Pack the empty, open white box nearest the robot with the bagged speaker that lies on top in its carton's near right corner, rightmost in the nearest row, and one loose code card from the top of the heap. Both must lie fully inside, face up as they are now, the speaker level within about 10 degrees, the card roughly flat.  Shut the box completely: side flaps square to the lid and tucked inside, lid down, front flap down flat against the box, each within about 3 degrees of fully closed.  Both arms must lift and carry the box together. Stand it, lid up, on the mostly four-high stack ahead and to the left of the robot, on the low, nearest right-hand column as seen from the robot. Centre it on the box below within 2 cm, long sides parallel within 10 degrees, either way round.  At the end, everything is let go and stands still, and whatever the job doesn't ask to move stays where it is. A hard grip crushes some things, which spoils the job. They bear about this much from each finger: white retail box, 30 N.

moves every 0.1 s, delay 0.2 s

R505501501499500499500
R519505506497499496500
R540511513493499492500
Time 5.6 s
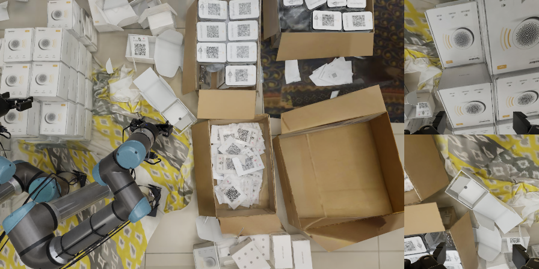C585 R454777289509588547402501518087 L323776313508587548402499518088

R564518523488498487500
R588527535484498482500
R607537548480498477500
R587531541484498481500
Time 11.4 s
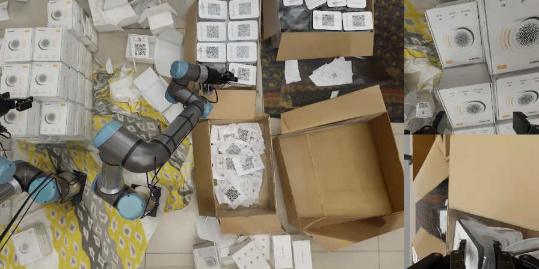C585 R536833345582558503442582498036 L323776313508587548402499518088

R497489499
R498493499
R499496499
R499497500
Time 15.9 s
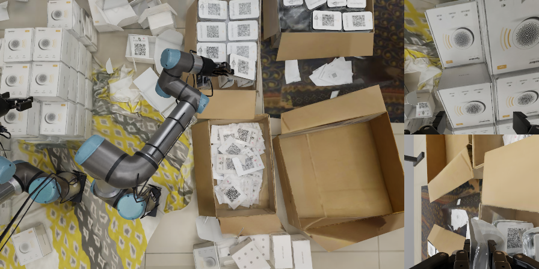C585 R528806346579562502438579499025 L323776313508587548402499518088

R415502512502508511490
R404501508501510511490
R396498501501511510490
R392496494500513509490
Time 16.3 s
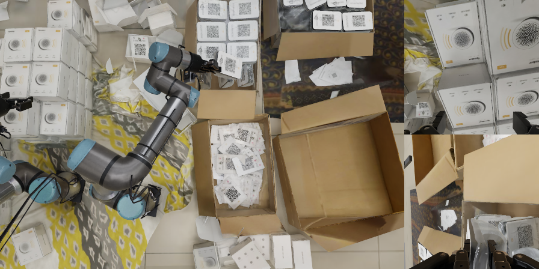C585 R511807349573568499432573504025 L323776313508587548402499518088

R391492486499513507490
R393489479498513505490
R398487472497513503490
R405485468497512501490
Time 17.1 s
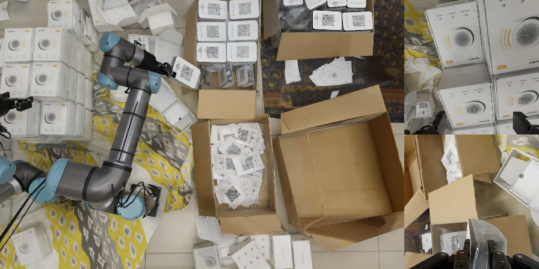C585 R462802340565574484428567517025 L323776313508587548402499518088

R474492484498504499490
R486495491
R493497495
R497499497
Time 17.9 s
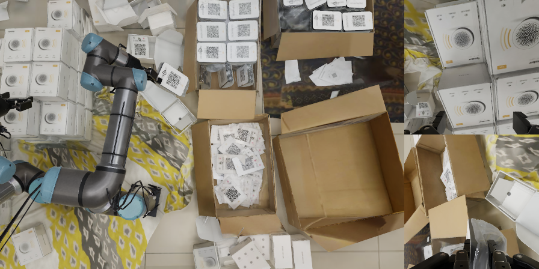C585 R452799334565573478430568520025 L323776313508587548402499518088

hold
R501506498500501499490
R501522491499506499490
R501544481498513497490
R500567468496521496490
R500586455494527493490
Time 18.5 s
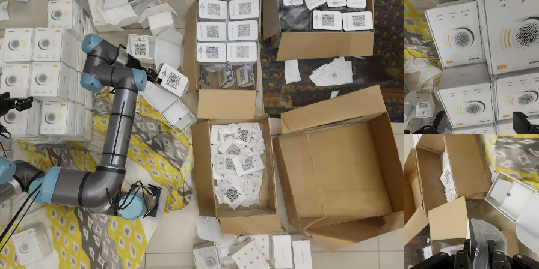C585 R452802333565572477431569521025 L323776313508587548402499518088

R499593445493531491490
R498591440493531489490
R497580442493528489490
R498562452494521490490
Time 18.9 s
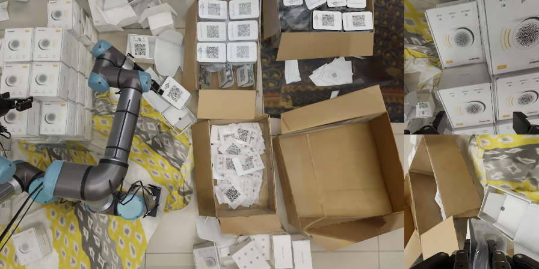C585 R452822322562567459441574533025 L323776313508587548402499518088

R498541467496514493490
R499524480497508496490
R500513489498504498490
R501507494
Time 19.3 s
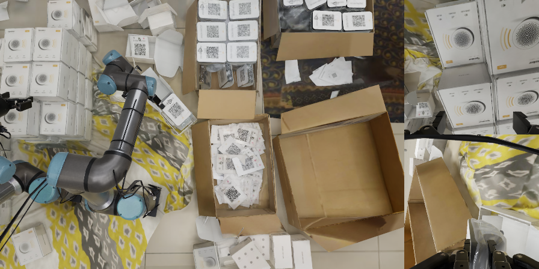C585 R451836311559561446453579539025 L323776313508587548402499518088

R501505497
R501503498
R501503499
hold
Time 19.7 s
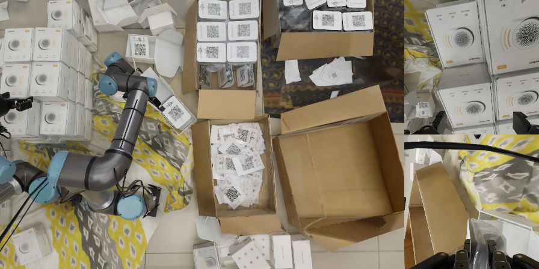C585 R452837310558560445454580539025 L323776313508587548402499518088

hold
hold
hold
hold
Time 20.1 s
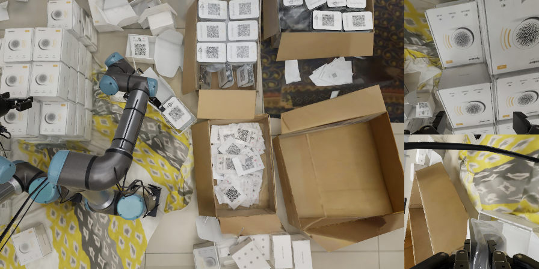C585 R452837310558560445454580538025 L323776313508587548402499518088

hold
R500505501500501499490
R500511502
R499516503498501498490
R499520503498501498490
R499522503497501498490
R499523504497501497490
R499524504497501497490
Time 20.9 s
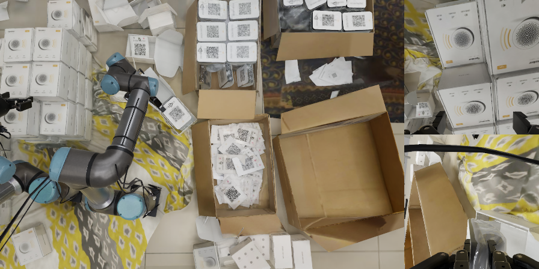C585 R452841311558558443456581538025 L323776313508587548402499518088

R499523504497501497490
R500523503497501497490
R500523502497501497490
R500518501
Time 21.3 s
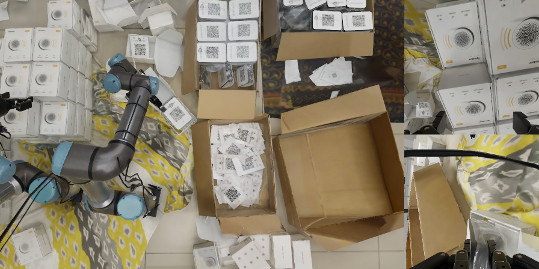C585 R452847311559555441458583536025 L323776313508587548402499518088

R502515498
R504512496
R505510494498500499490
R506509493
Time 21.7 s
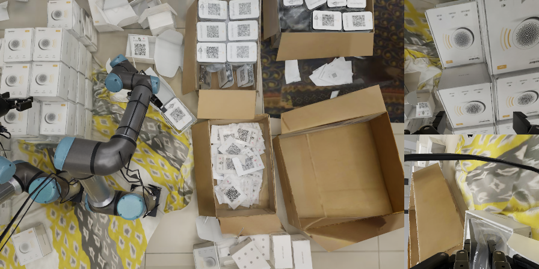C585 R452851311560553440460585535025 L323776313508587548402499518088

R505510494498500498490
R503511495
R504507495501500500514
R504503495503500503511
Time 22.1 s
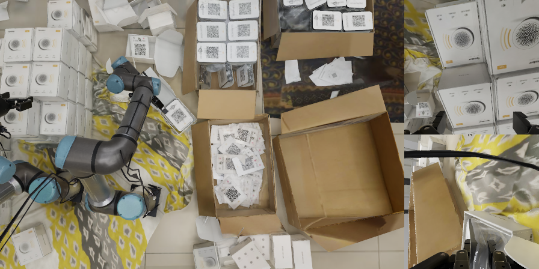C585 R454854310561552439461586534025 L323776313508587548402499518088

R507501493510500508527
R509499491515500513527
R509500490520500517535
R509502491523500519524
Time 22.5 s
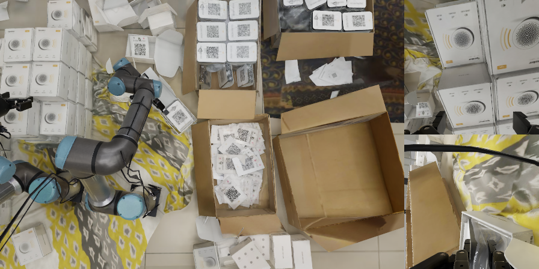C585 R455855309559556442457583537038 L323776313508587548402499518088

R506504493525500521521
R504505496525500521513
R503505497526500521513
R502504499526500521509
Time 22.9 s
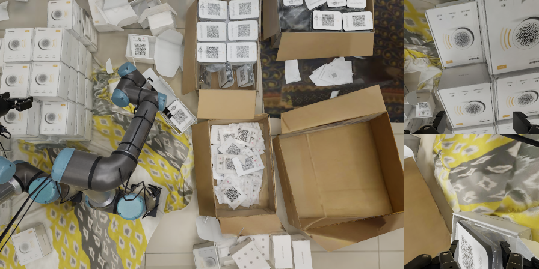C585 R457856306545577456444563553062 L323776313508587548402499518088

R501502500523500519506
R499499501520499516500
R498496502515499512500
R497493503510499508500
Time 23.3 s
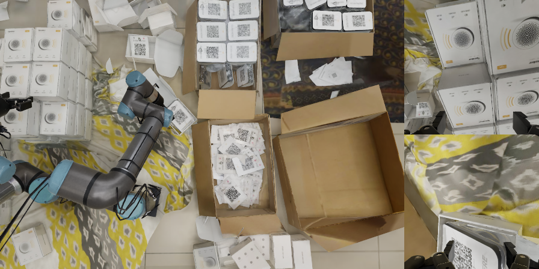C585 R457857306532590470435544562070 L323776313508587548402499518088

R496489503508500506500
R496486504506500505500
R495483505505500504478
R493481506505500504478
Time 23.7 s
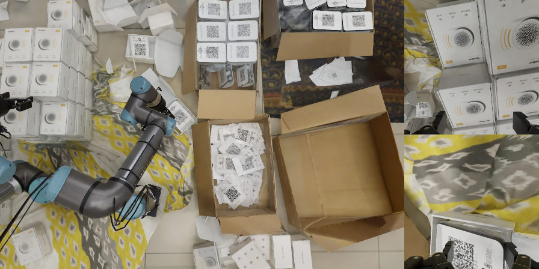C585 R457855307526594478432534565070 L323776313508587548402499518088

R492479507504500503478
R492478507504500503490
R491477508503500503487
R491477508503500503500
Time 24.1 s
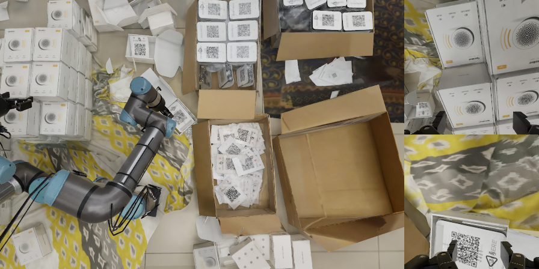C585 R455851308523595481431530566048 L323776313508587548402499518088

R491477508503500502500
R491480507502500502500
R493485505
R495490503
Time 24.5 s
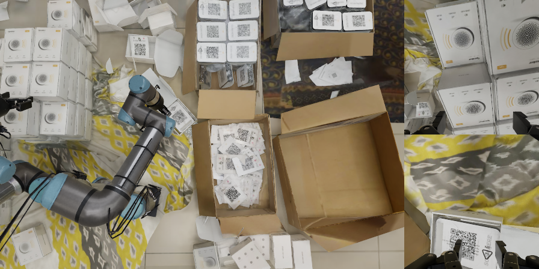C585 R453846310521596484431527567048 L323776313508587548402499518088

R497494502
R498497501
R499498501
hold
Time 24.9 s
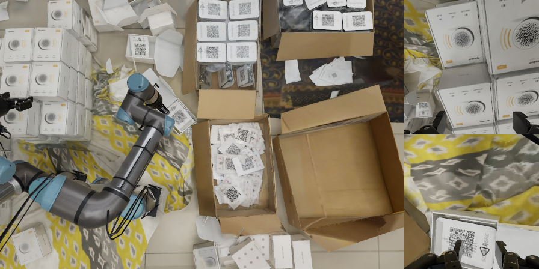C585 R452843310520597484431526567048 L323776313508587548402499518088

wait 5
R500502500500498501500
R501503501500495502500
R501504502500491504500
R502505503500488506500
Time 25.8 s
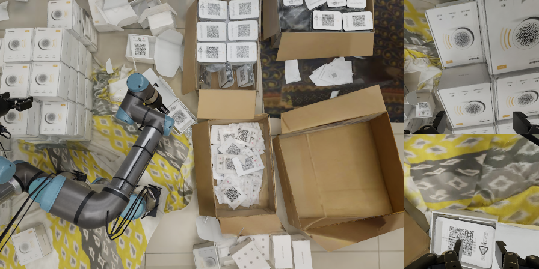C585 R452843311520597485430525567048 L323776313508587548402499518088

R503506504500484508500
R503506505500480509500
R504507506501477511500
R504507508502474511500
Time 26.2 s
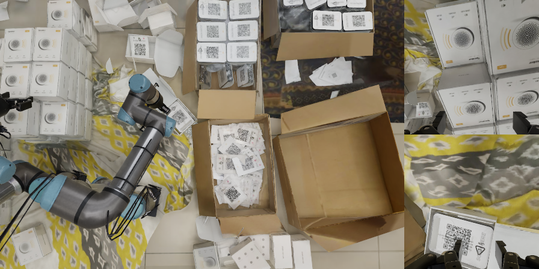C585 R453844312517598487422521558048 L323776313508587548402499518088

R505507509502471512500
R506507510503469512500
R506507510504467512500
R507507511506465512500
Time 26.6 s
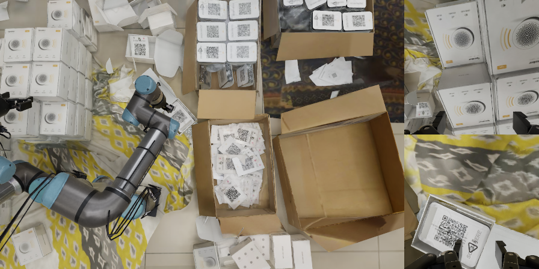C585 R453846314510599491409513539048 L323776313508587548402499518088

R508506512507464512500
R508505512508463511500
R509504513509462510500
R509504513510462509500
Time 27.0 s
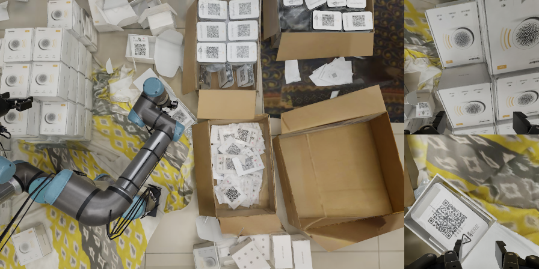C585 R455847316501600497401502511048 L323776313508587548402499518088

R510503513511463508500
R510502513512464507500
R510501512512465505500
R510500511512467504500
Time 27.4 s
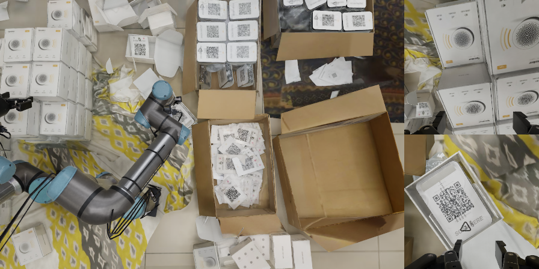C585 R457848320492600506403494476048 L323776313508587548402499518088

R510500511512469503500
R510499510512472502500
R509499509511475502500
R509499508510478501500
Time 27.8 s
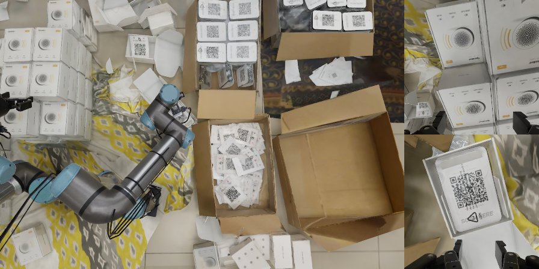C585 R459848322487598512412495453048 L323776313508587548402499518088

R507499507508481501500
R506499505507485500500
R504499504505489500500
R503500502503493500500
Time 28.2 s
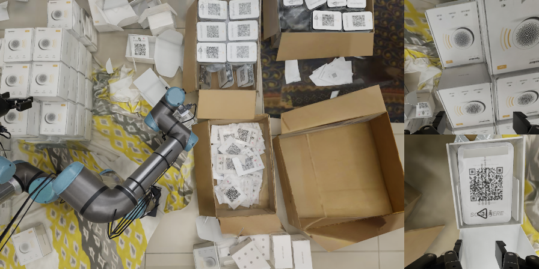C585 R461848324484597517422498437048 L323776313508587548402499518088

R502500501502496500500
hold
hold
hold
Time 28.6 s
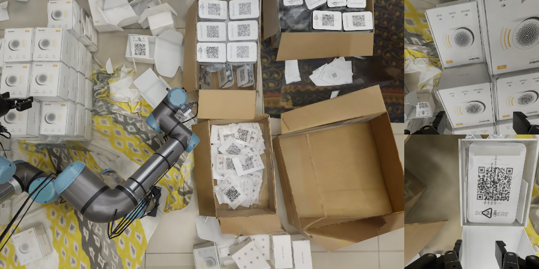C585 R462847325483597519426500433048 L323776313508587548402499518088

hold
hold
hold
R497504503499501500530
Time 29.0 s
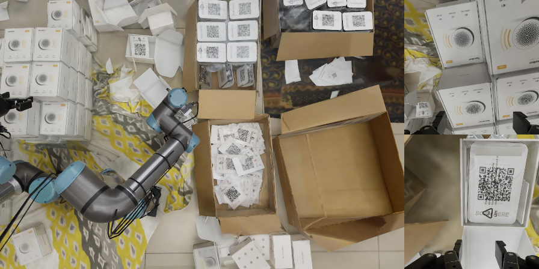C585 R462847325483597519426500432048 L323776313508587548402499518088

R494507507498500499530
R490509511498500499539
R487510514498500498539
R488508514499500499530
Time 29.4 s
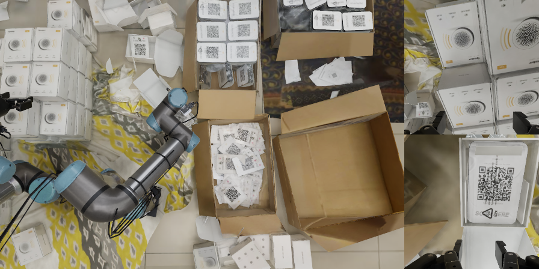C585 R461849326483597518426500433057 L323776313508587548402499518088

R487507515499500499516
R487506516
R486506517
R485506518499500499500
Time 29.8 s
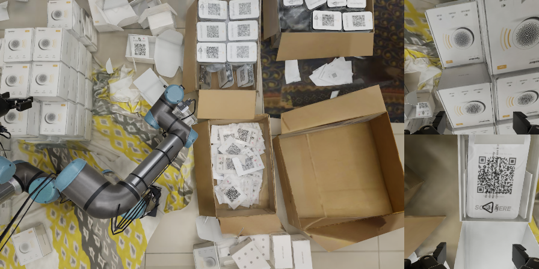C585 R458851329484597517426499433087 L323776313508587548402499518088

R484506518
R484506519
R484507519499500498500
R484507519
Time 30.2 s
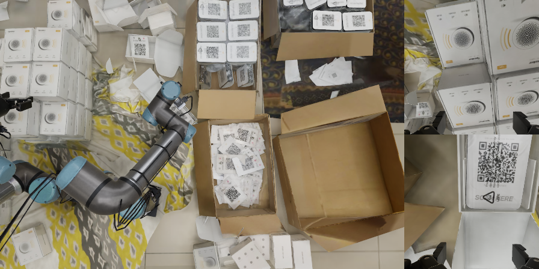C585 R454853333484597517426499433087 L323776313508587548402499518088

R488505515
R487505514
R485504513499500499500
R484503509498499498500
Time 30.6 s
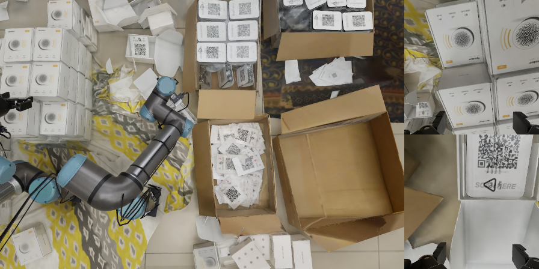C585 R451854337485598516426500433087 L323776313508587548402499518088

R482502506498499498500
R481501502497499497500
R479500499497500497500
R483499498
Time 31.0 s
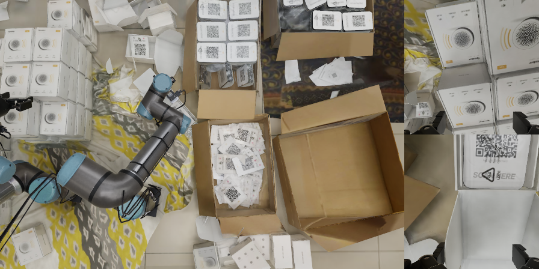C585 R447855339486598515426500433087 L323776313508587548402499518088

R488499498
R492493499
R496487501
R498482503499500499500
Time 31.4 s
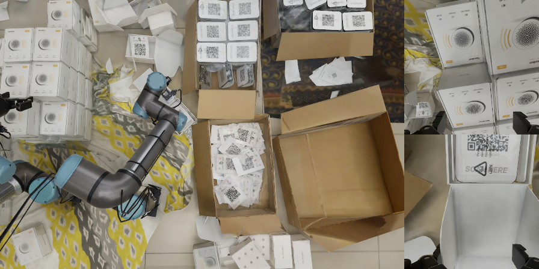C585 R444855338488598513426500433087 L323776313508587548402499518088

R499477504499500498500
R500475505
R500476505498500498500
R497479503
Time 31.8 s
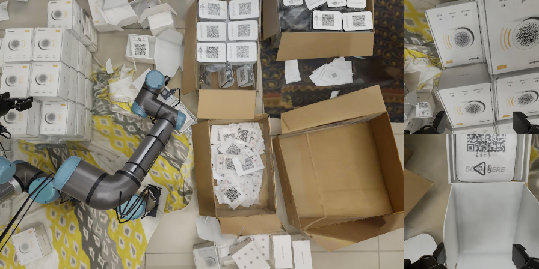C585 R443851338489599512426500433087 L323776313508587548402499518088

R495482501498499498500
R489487498498499498500
R485491495497499497500
R481495493497500497500
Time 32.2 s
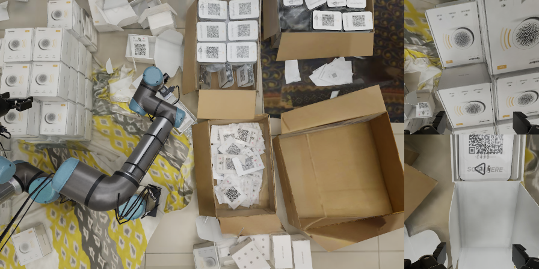C585 R443847339490599510426500433087 L323776313508587548402499518088

R479497491497500497500
R480498491497500497500
R479500490497500497500
R479501490497500497500
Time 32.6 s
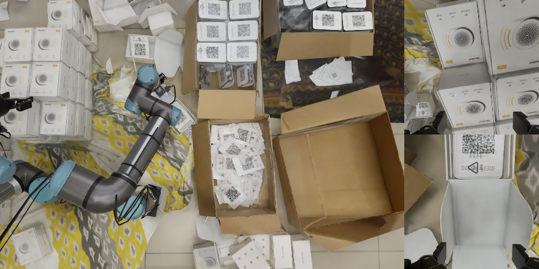C585 R438846337493599507426500433087 L323776313508587548402499518088

R478502490497500497500
R482501492497500497500
R485504494497500497500
R488507496497500498500
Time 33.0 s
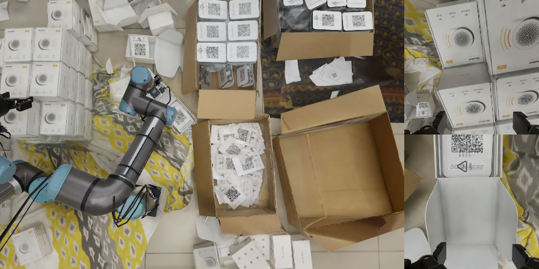C585 R434846335495600505426500433087 L323776313508587548402499518088

R491513498498500498500
R493518500497500498500
R495521502498500497500
R496523503497500497500
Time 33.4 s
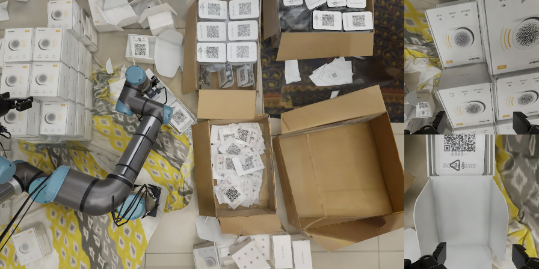C585 R431849334497600503426500433087 L323776313508587548402499518088

R497521503498499497500
R499518504
R501514506
R505510508
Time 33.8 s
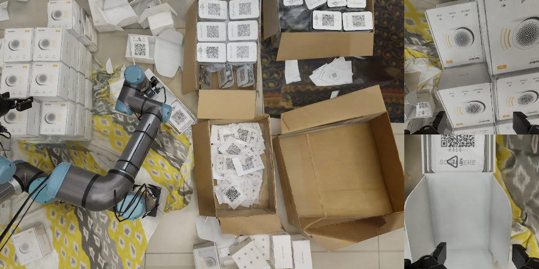C585 R431854334499600501426500433087 L323776313508587548402499518088

R508506511
R511502514
R514500516
R511500513
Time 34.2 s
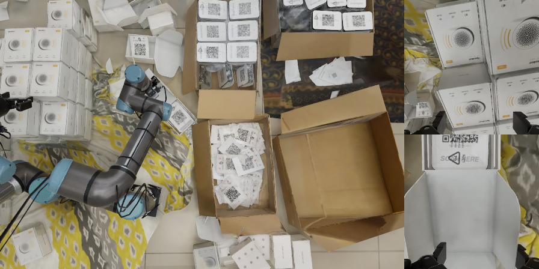C585 R432856336500600500426500432087 L323776313508587548402499518088

R508500509
R500499508497500498500
R492498508496500497500
R486497509494500495500
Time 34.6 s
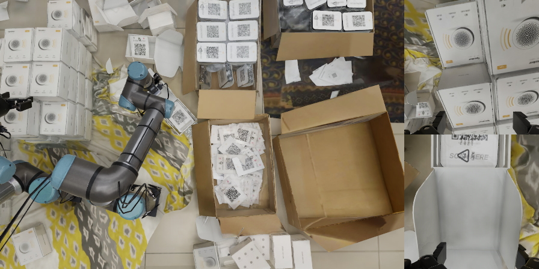C585 R434856339500600500426500432087 L323776313508587548402499518088

R482496510494500495500
R482496512492500493500
R483496515491500492500
R484496516490500491500
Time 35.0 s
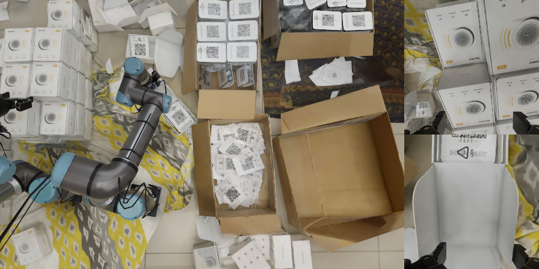C585 R431856341504600496426500433087 L323776313508587548402499518088

R487497514492500493500
R487497515492500493500
R488497516492500493500
R487496518491500492500
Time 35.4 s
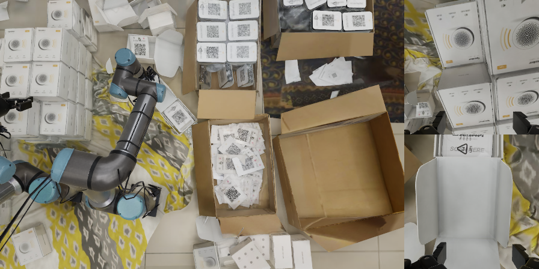C585 R428855345510599488426500433087 L323776313508587548402499518088

R489496517492500492500
R489495518492500492482
R490495519492500493482
R490494520492500493482
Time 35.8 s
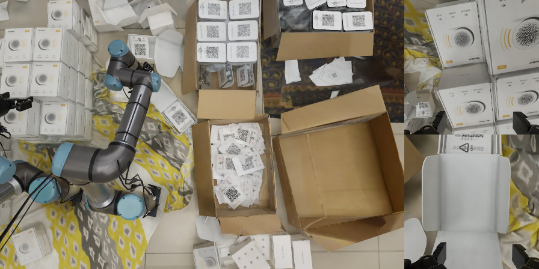C585 R425854349516597481426500433087 L323776313508587548402499518088

R490494520492500493490
R491494519493500494474
R491494517494499494483
R492494516495499495483
